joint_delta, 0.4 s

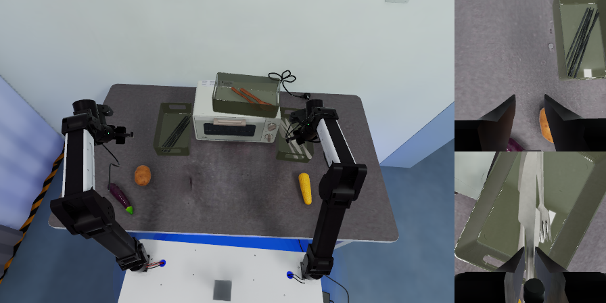R joints 1 125 113 -62 -1 -22, 488 -297 108, 27 2 -96, 36 -93 8, 11. L joints 20 98 96 -61 10 19, 398 418 205, 47 -1 -88, 0 -100 0, 35. Camera -90 8 939, 52 0 -85, 4 -100 2

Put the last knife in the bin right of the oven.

R504642676472516528489 L500500500500500500501
